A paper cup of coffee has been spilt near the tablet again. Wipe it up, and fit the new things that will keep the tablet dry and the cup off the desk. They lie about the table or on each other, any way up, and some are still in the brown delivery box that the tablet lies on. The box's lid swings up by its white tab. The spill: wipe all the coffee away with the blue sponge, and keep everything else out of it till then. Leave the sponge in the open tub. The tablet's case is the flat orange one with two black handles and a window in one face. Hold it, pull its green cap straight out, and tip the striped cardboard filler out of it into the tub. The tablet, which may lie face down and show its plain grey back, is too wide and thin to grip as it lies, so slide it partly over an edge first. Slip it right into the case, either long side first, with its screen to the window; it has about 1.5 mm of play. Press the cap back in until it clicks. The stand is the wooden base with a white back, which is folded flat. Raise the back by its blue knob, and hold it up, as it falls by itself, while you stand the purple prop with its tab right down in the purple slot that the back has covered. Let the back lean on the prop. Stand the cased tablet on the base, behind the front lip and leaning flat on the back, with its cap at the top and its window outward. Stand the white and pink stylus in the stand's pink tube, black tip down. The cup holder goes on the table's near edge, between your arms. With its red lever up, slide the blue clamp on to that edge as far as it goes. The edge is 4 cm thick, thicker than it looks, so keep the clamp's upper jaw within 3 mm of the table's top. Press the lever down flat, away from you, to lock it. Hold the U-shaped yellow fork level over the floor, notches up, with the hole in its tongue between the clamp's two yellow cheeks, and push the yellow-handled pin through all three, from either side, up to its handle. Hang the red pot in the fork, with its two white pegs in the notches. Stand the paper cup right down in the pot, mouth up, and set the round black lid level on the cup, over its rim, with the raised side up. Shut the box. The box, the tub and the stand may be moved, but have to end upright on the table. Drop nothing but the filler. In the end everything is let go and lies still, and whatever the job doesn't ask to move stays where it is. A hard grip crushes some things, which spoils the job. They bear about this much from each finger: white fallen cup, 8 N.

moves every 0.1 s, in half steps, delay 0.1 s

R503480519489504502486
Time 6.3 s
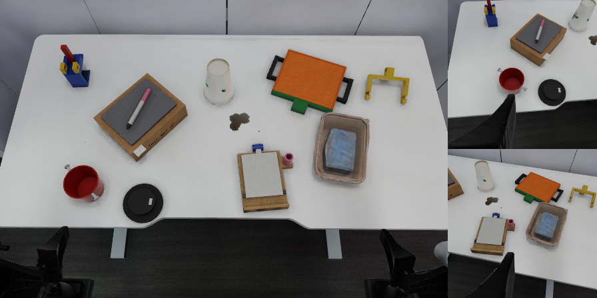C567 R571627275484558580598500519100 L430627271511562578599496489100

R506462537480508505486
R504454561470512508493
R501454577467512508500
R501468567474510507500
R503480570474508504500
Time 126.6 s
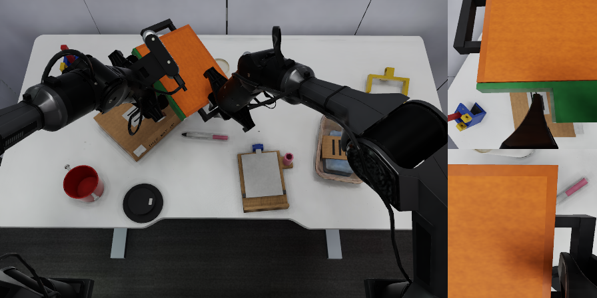C567 R494672342463591519557538427011 L461650346517584552557535425057

L490452453
L466472480490488501508
L440496508486476499508
L444504515486476499500
L440520526487472498500
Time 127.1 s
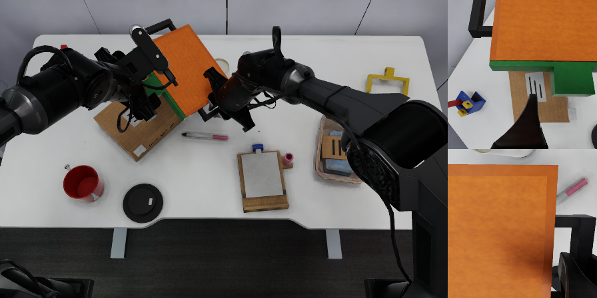C567 R494671342463591519557538427011 L457643343514586549562531428065

L440532532486470496500
L440538535485470495500
L434540537485466495500
L433540539486466494500
L433540539486466494500
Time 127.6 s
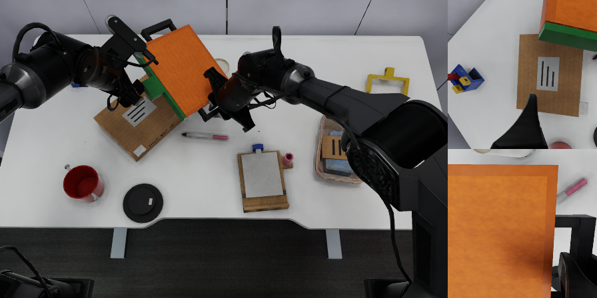C567 R494672342463591519557538427011 L446650350507590543575523439065

L431540540488468492500
L431542540489468494500
L430542541489468494500
L450528526492476494500
L450528526492476494500
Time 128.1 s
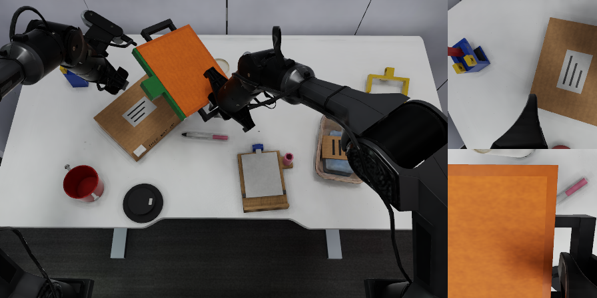C567 R494672342463591519557538427011 L434659359503593538587516454065

L444532531493476493500
L434538537493472493500
L448528525495478494500
R519486507503498497490 L448528525495478494500
R539474511506496495490 L444530531496476493500
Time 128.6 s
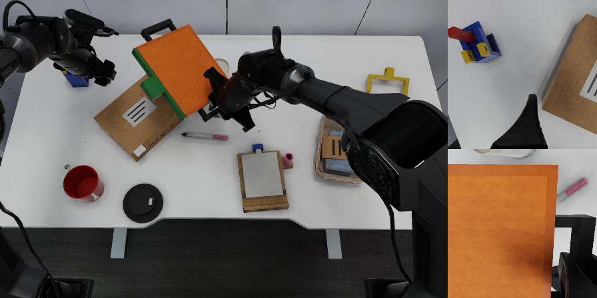C567 R494671342463591519557538427011 L424665366501594535594511467065

R554464516507494493490 L436536539496472490500
R546472515506496495490 L448528525496478493500
R553472520507494493490 L448528525496480493500
R560470522509494492490 L444530531498478491500
R571466525512492489490 L436536539499476490500
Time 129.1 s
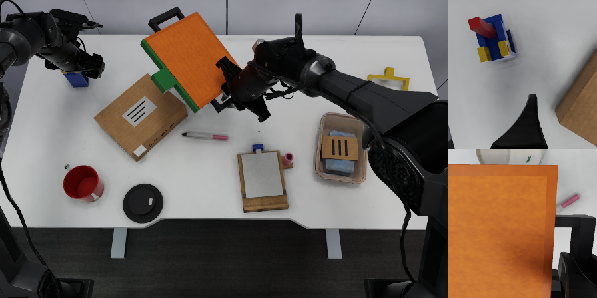C567 R502665345464591522560541431011 L414672374501594534598506480065

R556474520509494492490 L449526524499480493500
R558478523509494492490 L449528524502482493500
R565482525509494489490 L444530531503480492500
R576480528509492486490 L436534539503478492500
R561486523506496489490 L448524525502482493500
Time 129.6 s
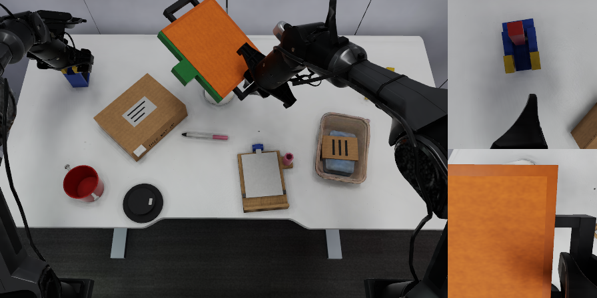C567 R514659351468591528566542438011 L404680382502594535600501492065

R562488527506496489490 L455520519502484493500
R565488533508494488490 L462516518502486493500
R574486541509492486490 L459518523503486495500
R557484537509496489490 L467514514502488496500
R558500534505496490490 L480504505500494497500
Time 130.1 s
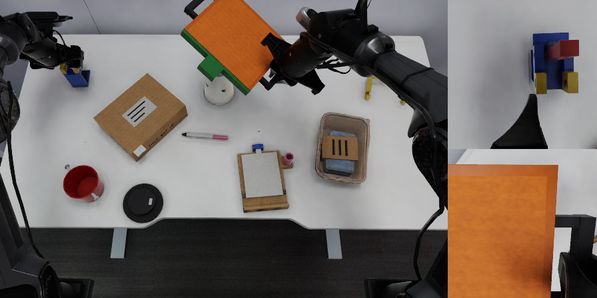C567 R528657356474592531572539443011 L396685387501592538600498501065

R563516532501496486490 L492496500500498500500
R572530532498494483490 L497490500
R561534526496496487490 L497490500501500501500
R562542525494496487490 L497490500
R565544528494494487490 L497490500
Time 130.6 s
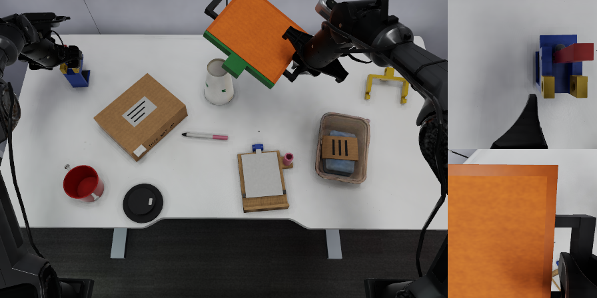C567 R541659362481593532578534448011 L395686388501592538600497503065

R572546532494494484490 L497490500
R554536524495496488490 L496490498
R554542521493496490490 L496490498
R555550523492496488490 L496490498
R565558528491494487490 L497490500
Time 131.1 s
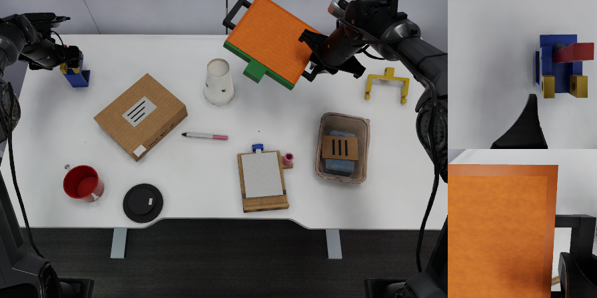C567 R552665367487595529583526451011 L395686388501592538600497503065

R551546518492498491490 L496490501
R550550517492498491490 L496490501
R551556518491496490490 L497490500
R558566523489494488490 L497490500
R547554514491498492490 L497490500
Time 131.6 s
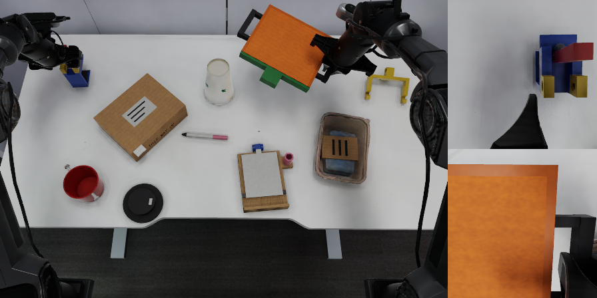C567 R563674372493596526587519455011 L395686388501592538600497503065

R548558511491498492490 L497492500
R550562514491496492490 L497492500
R556570520489494491490 L497494500
R543556509489498494490 L497496500
R544560507489498494490
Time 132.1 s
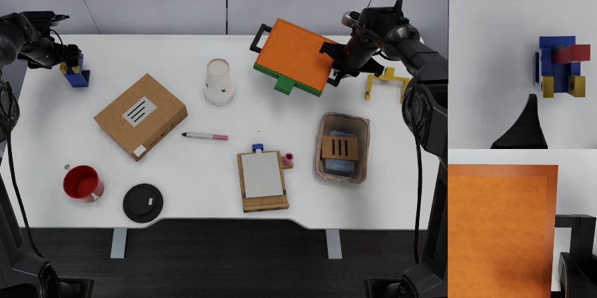C567 R572685376497598522590512458011 L395685388501592539600497503065

R545566508492498494490
R550576514492496494490
R541560506492498494490
R541562506493498495490
R541568506493498495490
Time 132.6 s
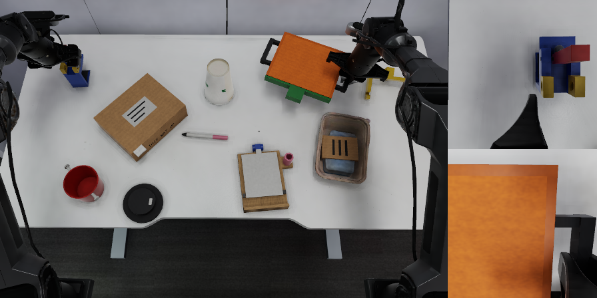C567 R580696379500598518592507461011 L395685388501592539600497503065

R542572511493496495490
R532556503493498495490
R524552500495500497490
R516548499
R512546505500502500490
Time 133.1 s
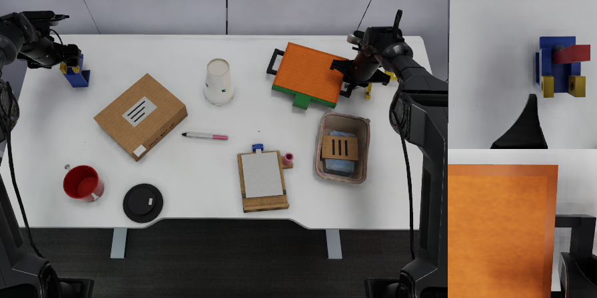C567 R586706382503598517594504465011 L395685388501592539600498503065

R511536501
R509534498
R507532499
R506530497
R506530497
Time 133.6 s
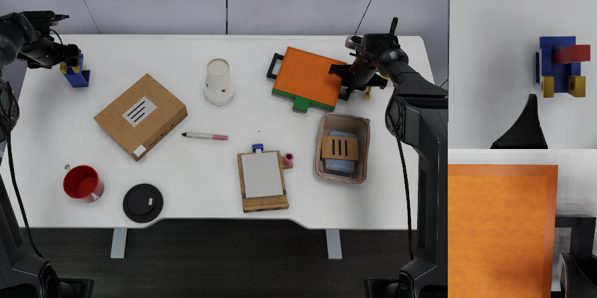C567 R586712383503598518594504465011 L395685388501592539600497503065

R506530495
R502522493
R495514491496506501490
R495512491496506501490
R496512490496504501490
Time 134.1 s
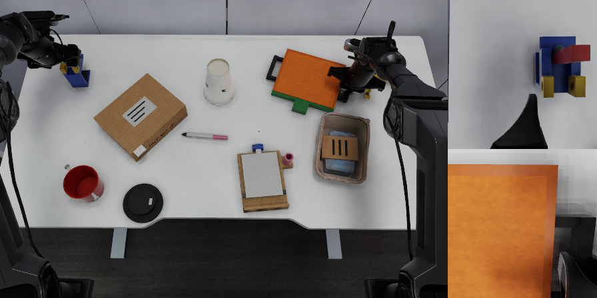C567 R586714383503598518594504465011 L395685388501592539600497503065

R499512490496504501490
R499512490496504501490
R498512491496504501490
R496512490496504501490
R496512490496504501490
R496512490496504501490
R499512490496504501490
R499512490496504501490
R499510490496504501490
R498510491496504501490
R498510491
R498510491
R498510491 L500520508
R498510491 L499536517
R499510493 L499534514
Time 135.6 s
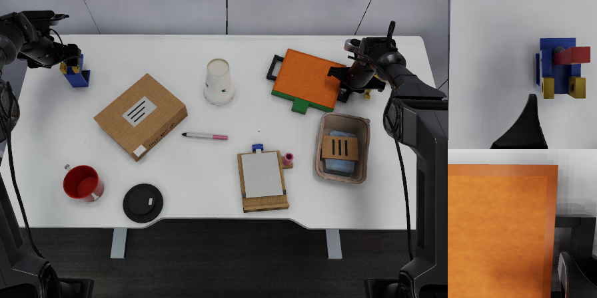C567 R586714382503598518593504464011 L395685389501592539600498503065

R499506496 L501544510
L501542507
L502540509
L504536507
L504532507497502500500
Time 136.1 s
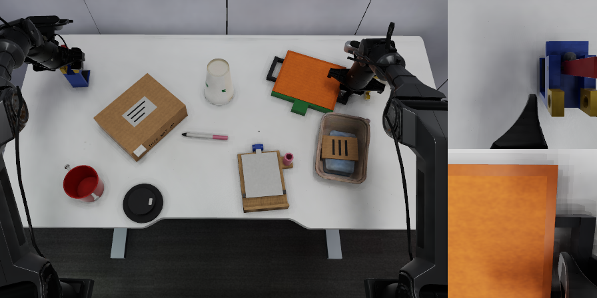C567 R586715382503599517593504463011 L394692391501592539600498504065

L504528507
L504528504
L506526500
L503518500
L500508500500500500500
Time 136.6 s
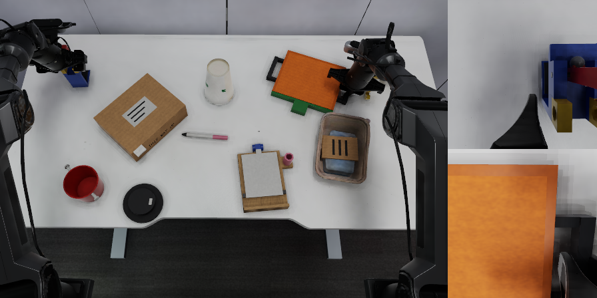C567 R586715382503599516593504463011 L394696392501592539600498503065

L500504500500500500460
L500504500500500500460
L500506500500500500460
L500506500500500500460
L500506500500500500460
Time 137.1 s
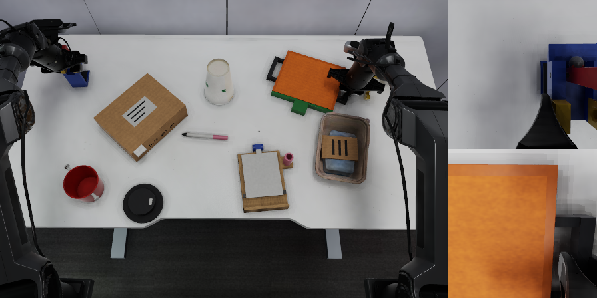C567 R586715382503599516593504463011 L394696392501592539600498503044

L500504500500500500460
L500504500
L500504500
L500504500
L500504500
L500504500
L500504500
L500504500
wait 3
L500504500
hold
hold
R501506501 L502474493
R501512501 L503444489497500500490
R501512501 L503444489
R500510497 L518430481499494499490
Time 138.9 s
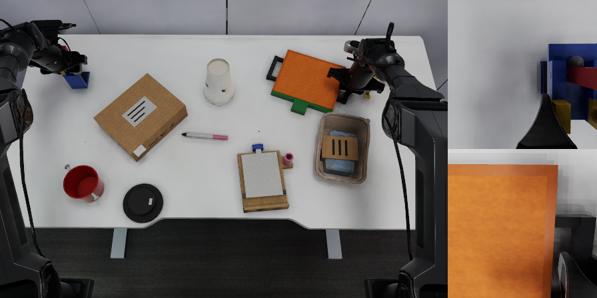C567 R586715382503599517593504463011 L394694391501593537600497503044

R500508494 L533426468500490494490
R500506494 L542430460502490493490
R500506494499500501514 L546436456503490492490
R500506494499500501512 L549444450505488490490
R502508493497498500508 L553448445505484490490
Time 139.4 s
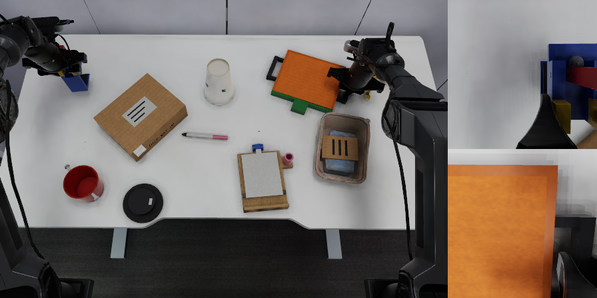C567 R586715382503598517593504463017 L400684382502594534599495509044

R500508494 L539458462505488493490
R500506494 L540462461506488492490
R501510489 L542462454507488493490
R501512486 L547460442506486492490
R501514486 L538464461507488493490
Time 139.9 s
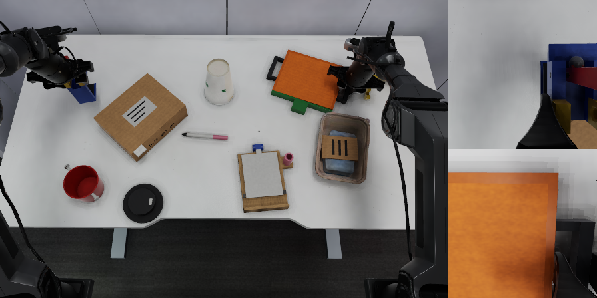C567 R586714383502598518593505463022 L408679370503594534598491517044

R500496482 L539466460507488493490
R497478479 L541468453509488492490
R497464476 L549468440509488492490
R497474479 L538474458507490493490
R497480479 L538474458507492493490
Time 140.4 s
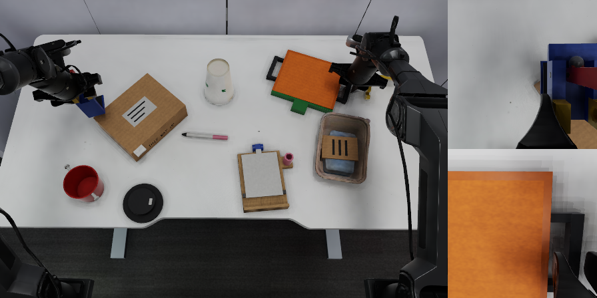C567 R586709383502598518593505463022 L417676358504593536596487524044

R497484476493500501500 L541474453509490492490
R496484474493500501500 L549476440509490492490
R497490476493500501500 L538480455507492493490
R498502480494500500500 L538482455507492493490
R501514483494500500500 L541482450509492492490
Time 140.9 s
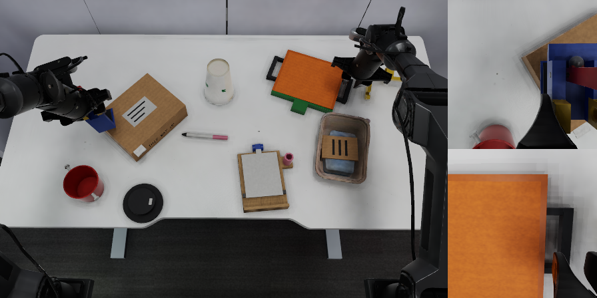C567 R586703382502598519593505463022 L424674346505592538594483528044

R504518486494500500500 L549484438509492492490
R504518486494498500500 L538486455507494493490
R502518485494498500500 L538488455507496493490
R501518486494498500500 L540490451509498492490
R501518486494498500500 L546492437509498492490
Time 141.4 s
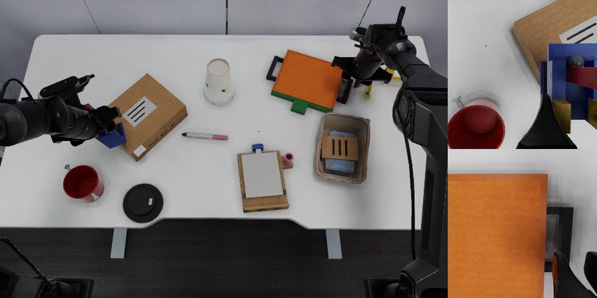C567 R585702382502598519593505463022 L432673335508591541593478531044

R501518486494498500500 L537492454507496493490
R501518486494500500500 L537494454506498492490
R501518486494500500500 L538496450507500493490
R501518486494498500500 L546500437506504492490
R501518486494498500500 L535500452505502493490
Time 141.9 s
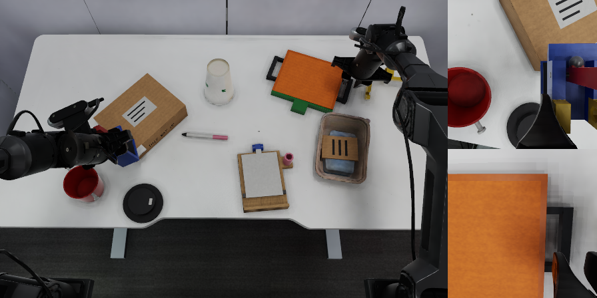C567 R585702382502598519593505463022 L440673322512589543592473530044

R501518486494498500500 L537500454505502493490
R501518486494498500500 L541502450505504490490
R501518486494498500500 L546506437505506490490
R501518486494500500500 L534504454503504492490
R501518486494500500500 L532508452502506493490
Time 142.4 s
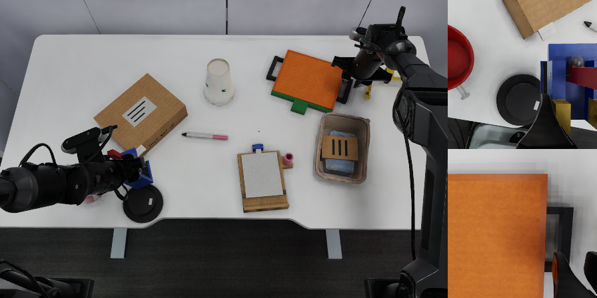C567 R585702382502598519593505463022 L448675309517589543592469526044

R501518486494498500500 L537512448499510493490
R504518486494498500500 L543518437497514494490
R504518486494498500500 L533516449496512496490
R501518486494498500500 L534520448496514498490
R501518486494500500500 L537524443495516497490
